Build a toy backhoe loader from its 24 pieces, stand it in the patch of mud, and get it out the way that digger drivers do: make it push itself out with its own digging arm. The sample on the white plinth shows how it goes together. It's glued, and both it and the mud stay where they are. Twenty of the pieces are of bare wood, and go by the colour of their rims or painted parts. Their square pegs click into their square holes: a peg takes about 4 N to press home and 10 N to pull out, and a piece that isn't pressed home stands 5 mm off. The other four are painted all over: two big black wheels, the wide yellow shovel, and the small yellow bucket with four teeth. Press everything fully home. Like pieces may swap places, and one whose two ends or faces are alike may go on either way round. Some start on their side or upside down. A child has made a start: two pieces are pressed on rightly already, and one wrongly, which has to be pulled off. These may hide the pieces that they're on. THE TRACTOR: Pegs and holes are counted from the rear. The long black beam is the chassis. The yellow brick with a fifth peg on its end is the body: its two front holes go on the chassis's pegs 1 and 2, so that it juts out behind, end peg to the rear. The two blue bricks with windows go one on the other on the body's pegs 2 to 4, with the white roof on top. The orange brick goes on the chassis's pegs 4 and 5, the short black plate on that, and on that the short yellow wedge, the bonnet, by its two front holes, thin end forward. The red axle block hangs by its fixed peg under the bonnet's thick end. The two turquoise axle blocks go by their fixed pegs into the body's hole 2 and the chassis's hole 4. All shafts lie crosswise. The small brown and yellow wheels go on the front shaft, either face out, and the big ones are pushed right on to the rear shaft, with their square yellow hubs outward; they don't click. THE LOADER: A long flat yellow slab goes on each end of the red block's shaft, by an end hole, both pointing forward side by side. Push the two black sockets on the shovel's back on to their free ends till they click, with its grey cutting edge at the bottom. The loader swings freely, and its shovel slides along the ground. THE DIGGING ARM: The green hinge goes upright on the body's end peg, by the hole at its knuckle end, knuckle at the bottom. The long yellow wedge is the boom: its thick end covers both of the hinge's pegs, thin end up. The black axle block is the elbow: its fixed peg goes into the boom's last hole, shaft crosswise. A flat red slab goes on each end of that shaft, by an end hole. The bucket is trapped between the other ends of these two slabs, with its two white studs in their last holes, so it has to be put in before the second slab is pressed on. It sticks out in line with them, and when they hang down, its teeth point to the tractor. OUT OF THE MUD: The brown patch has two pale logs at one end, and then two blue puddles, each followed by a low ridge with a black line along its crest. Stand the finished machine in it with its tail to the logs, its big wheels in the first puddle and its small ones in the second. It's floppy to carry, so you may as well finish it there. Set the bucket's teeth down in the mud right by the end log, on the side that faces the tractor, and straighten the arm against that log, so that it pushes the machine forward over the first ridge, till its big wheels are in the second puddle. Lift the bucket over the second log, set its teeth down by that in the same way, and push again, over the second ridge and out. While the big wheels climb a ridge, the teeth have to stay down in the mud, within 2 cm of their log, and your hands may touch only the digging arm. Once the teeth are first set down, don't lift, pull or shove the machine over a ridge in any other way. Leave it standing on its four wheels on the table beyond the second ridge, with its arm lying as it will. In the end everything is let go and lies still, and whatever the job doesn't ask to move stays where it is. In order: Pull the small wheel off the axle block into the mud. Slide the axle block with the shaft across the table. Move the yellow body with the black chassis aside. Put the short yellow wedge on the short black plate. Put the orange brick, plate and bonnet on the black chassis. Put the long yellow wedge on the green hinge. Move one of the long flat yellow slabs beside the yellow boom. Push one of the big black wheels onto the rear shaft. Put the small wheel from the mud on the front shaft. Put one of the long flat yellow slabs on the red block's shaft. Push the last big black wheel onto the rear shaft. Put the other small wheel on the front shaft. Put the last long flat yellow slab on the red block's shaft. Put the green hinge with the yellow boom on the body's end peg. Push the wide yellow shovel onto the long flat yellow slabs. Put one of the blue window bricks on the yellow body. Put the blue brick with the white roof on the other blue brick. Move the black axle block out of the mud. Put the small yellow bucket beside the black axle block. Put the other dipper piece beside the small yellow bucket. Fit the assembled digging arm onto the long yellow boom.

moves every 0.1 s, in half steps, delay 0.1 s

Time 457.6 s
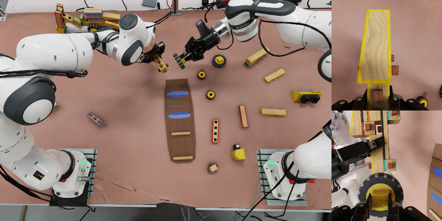C572 R514709381417532454544588482028e632631326 L485727392522595519583471548032e403610299

L514464506502504494490
L510468504502504496490
L504476500
L498484496
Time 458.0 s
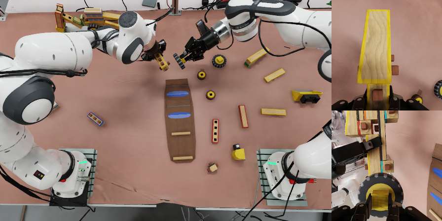C572 R514709381417532454544588482028e632631326 L487724394525595520583468546032e403610299

L494490492
L492494490
L492494490
L492496492
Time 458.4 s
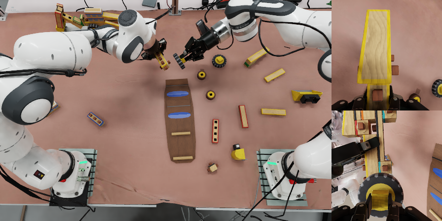C572 R514709381417532454544588482028e632631326 L487723394526595520583468546032e403610299

L494500494
L494502494
L496504496
L498502498
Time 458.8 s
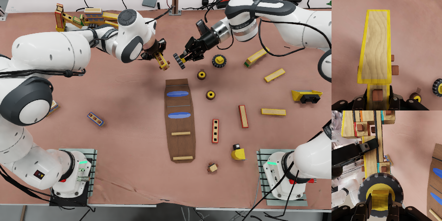C572 R514709381417532454544588482028e632631326 L487722393525595520583468546032e402609299

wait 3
R494506504502500500490
R488512510
R478520520506498502490
R468528526506498504490
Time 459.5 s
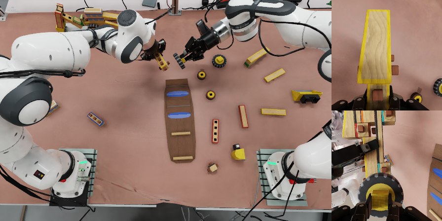C572 R514709381417532454543588482028e632631326 L486722393525595520583469546032e402609298

R464534528508498502490
R468536524508498502490
R470534522510498500490
R476532520510498500490
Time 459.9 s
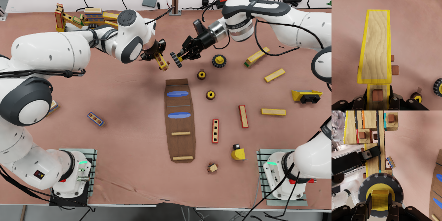C572 R511711383416529454541589482028e630635329 L486722393525595520583469546032e402609298

R478530518512498498490
R480528514512498498490
R480526510512498498490
R480526504510498496490
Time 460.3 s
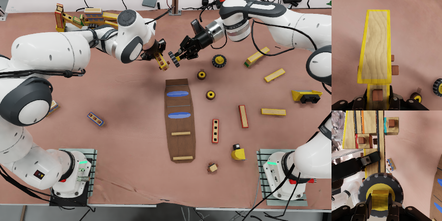C572 R508713385416529454540590482028e629639330 L487722393525595520583468546032e402609298

R482526502510498496490
R484526502510498496490
R488524502510500496490
R492522504510500496490
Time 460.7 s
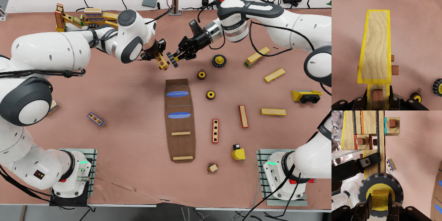C572 R506713385416529454540590483028e628640331 L487722393525595520583468546032e402609298

R494522504510500496490
R496520502510498496490
R496520502510498496490
R496518500508498498490
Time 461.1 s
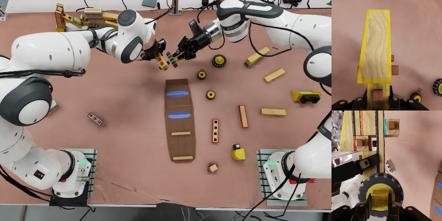C572 R506714386416529455540590483028e627640331 L487722393525595520583468546032e402609298

R496512500
R498506502
hold
hold
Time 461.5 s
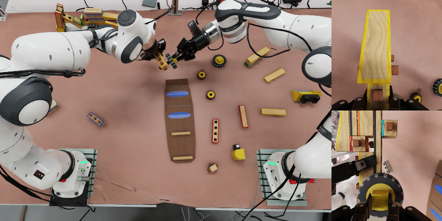C572 R505716385416532455541590487028e626640331 L487722393525595520583468546032e402609298

hold
hold
hold
hold
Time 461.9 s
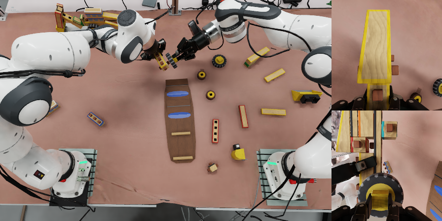C572 R505716386416532455541590487028e626640331 L486722393525595520583468546032e402609298

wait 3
R500496498
R500496498
R498496498
R498496496
R496496496
R496498496
R496500496
R496500496
R496502496
R496502496
R496502496
R496502498
R496502498
R494502498
R494502498
R494502498
R494502498
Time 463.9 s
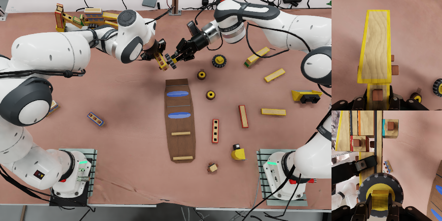C572 R504717385417532455541590487028e626640331 L486722393525595520583468546032e402609298

R492502498
R492502498
R492504498
R490504498
R490504496
R490504498
R490502498
R490502498
R490502498
R490502498
R492502496
R496500498
hold
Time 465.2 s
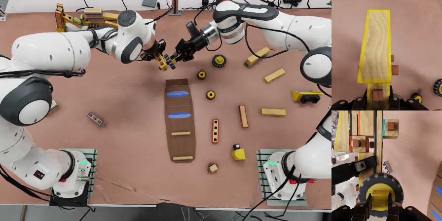C572 R503717385417532455541590487028e625641331 L486723393525595520583469546032e402609298

hold
R494500494 L506494504502500498490
R490502492 L510492506
R486502488 L514490508502498496490
R484504484 L518486510504498494490
R480504482498498500490 L524484512504498494490
R478506478 L528480514504498492490
R478506476 L532478514506498492490
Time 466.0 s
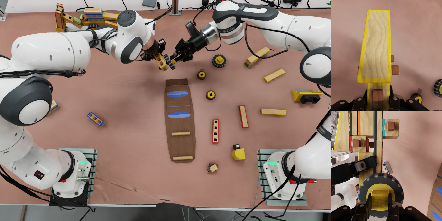C572 R503717385416532456541590487029e625641331 L486723393525595520583469546032e402609298

R476506474 L534476516506496490490
R480506478 L532476516504496492490
R482506478 L532476516504496492490
R482506478 L532476516504496492490
R482506478 L532476516504496492490
R486504482 L526482512504498492490
R488502486 L522484510502498494490
R490502488 L518486508
R494502490 L514490506502498496490
R496500494 L510494504500500498490
R500500496 L506496502
R500498498 L504498500
R502498500498500500490 L500500500
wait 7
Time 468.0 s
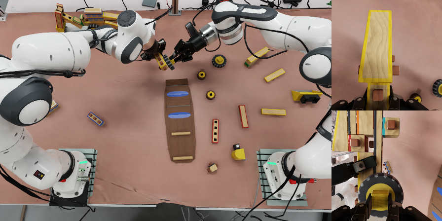C572 R502717384417532455541590488029e625641331 L486722393525595521583468546032e402609298

hold
hold
hold
hold
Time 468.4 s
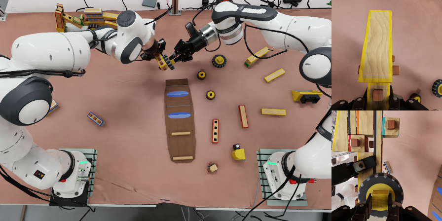C572 R502717384416532455542590487029e625641331 L486722393526594521582467546032e402609298

hold
hold
hold
hold
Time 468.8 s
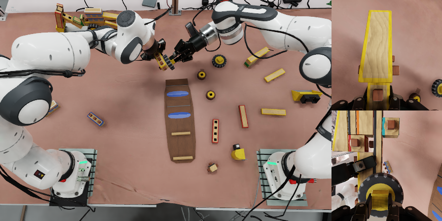C572 R502717384417532455542590487029e625641331 L487722393526594520582467547032e402609298

hold
hold
R502498500500500500514
R504498502500500500512
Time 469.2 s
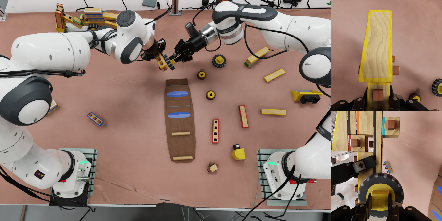C572 R502717384417532455542590487029e625641331 L487722393526594520582467546032e402609298

R504498502500500500512
R504500504502502500506
R512498514 L498502496
R520498520 L500502494
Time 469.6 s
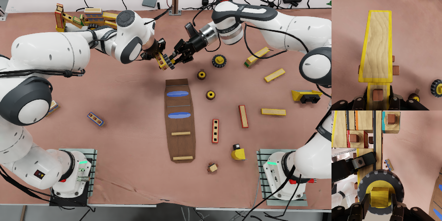C572 R502717383417531454541590486041e625641331 L487722394527594521582466546032e402609299

R538490528 L500502494
R556484535 L500502494
R566478537 L500502494
R570478537 L500502494
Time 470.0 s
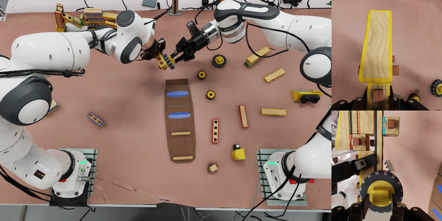C572 R505716386416530454540590486041e626641331 L487722394527594521582466546032e402609299

R556488525506496496500 L500502494
R542500512512492494500 L500502496
R532516504520482492500
R530528498528476492500
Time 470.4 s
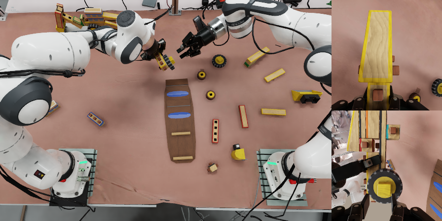C572 R512713389416530454540591487041e629640331 L487722393526594520582467546032e402609298

R534536500536466492533
R536544504540462492533
R536550508542458492532
R536554512544458494520
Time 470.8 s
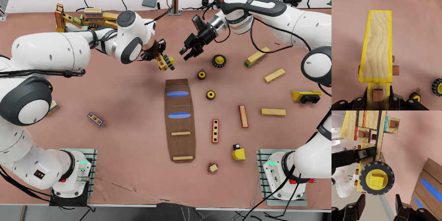C572 R515714387424537447543590502054e627641331 L487722393526594520583467546032e402609298

R536556514544456494507
R538556514544456494500
R538554516544456494500
R540552516546456494500
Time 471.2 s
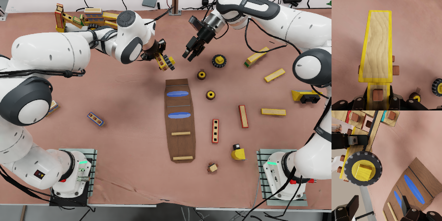C572 R520721386439551440541586531074e623645332 L487722393526594520583467546032e402609298

R540550516546456494500
R542550516544456494500
R544548516544454494500
R546548516544454494500
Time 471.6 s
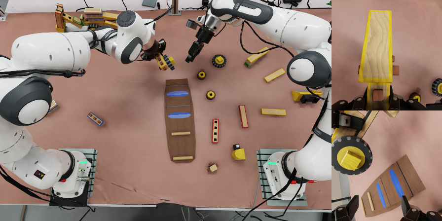C572 R523726386451563440534578553074e619646332 L487722393526594520583467546032e402609298

R546546516544454492500
R548542514546454492500
R548540516548454492500
R550538514548454492500
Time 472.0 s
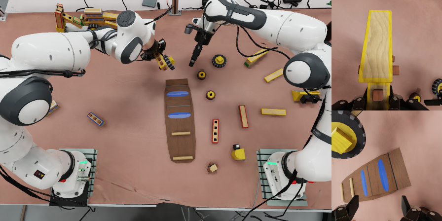C572 R528733386466575443520564574074e616645331 L487722393526594520583467546032e402609298

R554538511548454492500
R558536509548454490500
R560536507548452490500
R560534507548452490500
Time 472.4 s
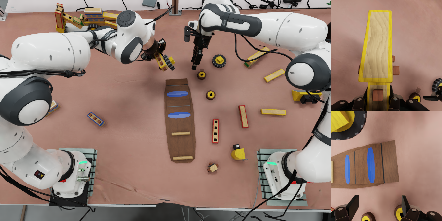C572 R531737387477585452506550586074e615641328 L487722393526594520583467546032e402609298

R560534505548452490500
R560532505548452492500
R562530503548450492500
R560526503546452492500
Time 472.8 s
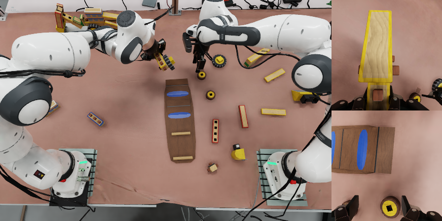C572 R536744387489594469486530594074e615633324 L487722393526594520583467546032e402609298

R552516503536462492500
R548510502532466492500
R542508506530468492500
R538508508528468494500
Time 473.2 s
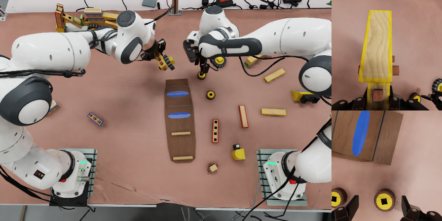C572 R540748387495598481471516594074e616628320 L487722393526594520583467546032e402609298

R532504506522474496500
R530502506522476496500
R532500508524474496500
R528498508522478496500
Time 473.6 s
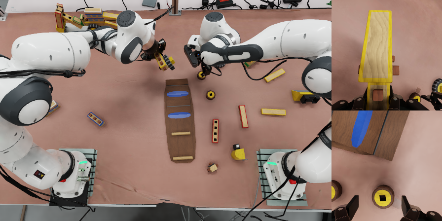C572 R543750386497599488464511593074e616625318 L487722393526594520583467546032e402609298

R526496506520480496500
R524494506518480496500
R522494506516482496500
R520494506516482496500
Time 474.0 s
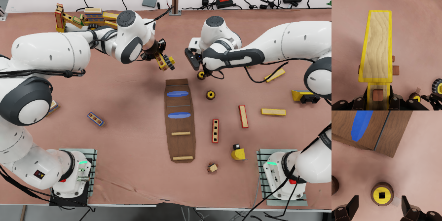C572 R544751387499600493459505591074e616624317 L487722393526594520583467546032e402609298

R518492506514486498500
R516490506512488498500
R516488508510488498500
R514488508510488498500
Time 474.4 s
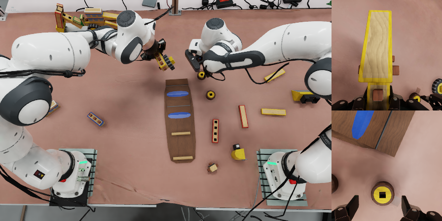C572 R545752386499600496457504590074e616623316 L487722393526594520583467546032e402609298

R514488508510488498500
R512490506508492498500
R510492502506494498500
R506496500
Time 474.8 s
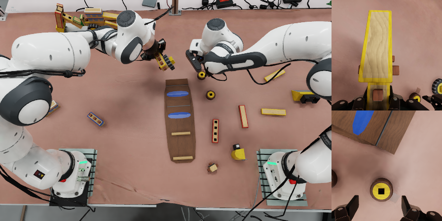C572 R546751387500600499453501588074e617622315 L487722393526594520583467546032e402609298

hold
hold
R498504502
R498502502
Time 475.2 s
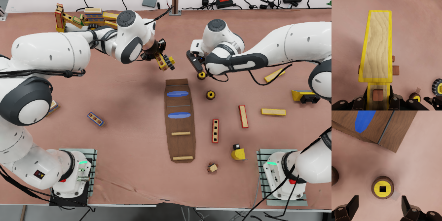C572 R547750387501600500452500588074e617621314 L487722393526594520583467546032e402609298

R496502502
R496502502
R496502502
R496502502
R496502502
R496502502
R496502502
R496502502
R496502502
R496502502
R496502502
R496502502
R496502502
R498502502
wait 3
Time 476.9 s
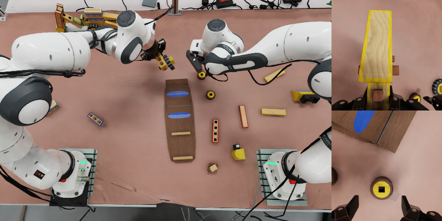C572 R547751387500600500452500588074e617621314 L487722393526594520583467546032e402609298

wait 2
R502506498
R502514498
R502532498
R502546500
R500554502
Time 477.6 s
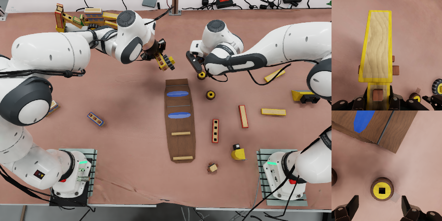C572 R547752387500600500452500588074e617622315 L487722393526594520583467546032e402609298

R500552502
R500544504
R498532504
R498524506
